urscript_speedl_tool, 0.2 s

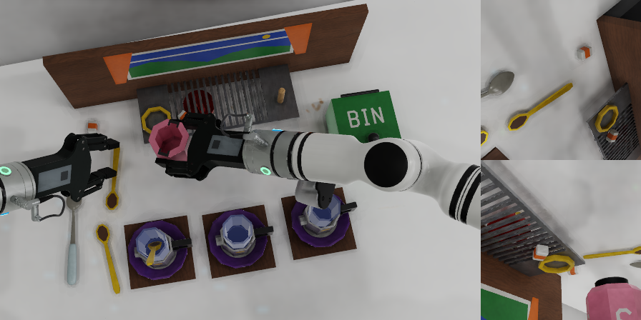R -93 792 264, -81 53 25, -29 1 -96, 52. L -185 791 241, 56 71 43, 17 -60 78, 36. Camera 929, 0 96 29, 100 0 0

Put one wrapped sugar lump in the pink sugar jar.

speedl(in_tool([0.001, -0.005, -0.003, 0.00, 0.00, 0.02]), a=5) # right
rq_move(212) # right
speedl(in_tool([0.102, 0.022, 0.043, 0.60, 0.52, 1.19]), a=5) # left
rq_move(109) # left
